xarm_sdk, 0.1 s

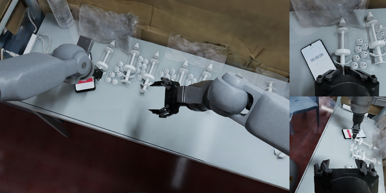R 441 -72 175, 25 61 -75, 96 -7 26, 72. L 583 120 31, 28 -11 -95, -35 -94 0, 6. Camera 145 -50 1063, 32 0 -95, -1 -100 0
right.set_servo_cartesian([441.3, -72.2, 175.2, 161.1, -37.1, 97.4])
right.set_gripper_position(597)
left.set_servo_cartesian([583.1, 120.1, 31.5, 179.9, -17.3, -20.5])
left.set_gripper_position(50)

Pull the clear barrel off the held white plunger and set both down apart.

right.set_servo_cartesian([441.5, -72.2, 175.4, 161.0, -37.1, 97.4])
right.set_gripper_position(589)
left.set_servo_cartesian([583.1, 120.1, 31.5, 179.9, -17.2, -20.4])
left.set_gripper_position(0)
